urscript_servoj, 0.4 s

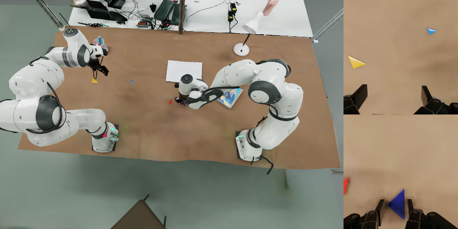R joints 41 29 18 -124 -17 150 60, 269 -43 14, 0 0 -100, 24 -97 0, 39. L joints 7 -28 -6 -155 -2 126 25, 370 543 228, 0 0 -100, -37 -93 0, 88. Camera -209 18 1172, 31 2 -95, 6 -100 0
servoj([0.7216, 0.5073, 0.3220, -2.1642, -0.3039, 2.6162, 1.0429]) # right
rq_move(141) # right
servoj([0.1153, -0.4917, -0.1125, -2.6982, -0.0325, 2.2015, 0.4416]) # left
rq_move(0) # left

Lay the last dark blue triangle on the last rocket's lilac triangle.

servoj([0.7261, 0.5097, 0.3175, -2.1613, -0.3040, 2.6168, 1.0429]) # right
rq_move(254) # right
